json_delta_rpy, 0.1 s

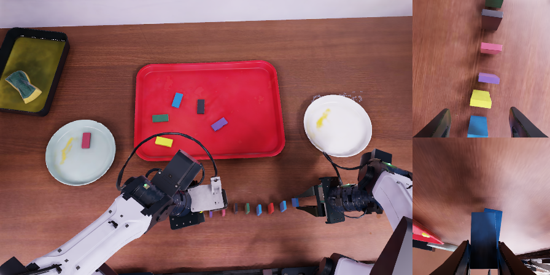R 182 -208 54, 10 66 -75, -98 -6 -18, 19. L 175 41 77, 6 -39 -92, -99 -15 0, 46. Camera 27 28 902, 36 -1 -93, -4 -100 0

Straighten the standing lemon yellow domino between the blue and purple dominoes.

{"right": {"position": {"x": -0.8, "y": 0.8, "z": -2.6}, "rotation": {"roll": 0.5, "pitch": 1.3, "yaw": 0.0}, "grip": 0.13}, "left": {"position": {"x": 0.0, "y": -1.3, "z": -1.9}, "rotation": {"roll": 0.3, "pitch": -0.5, "yaw": -1.2}}}
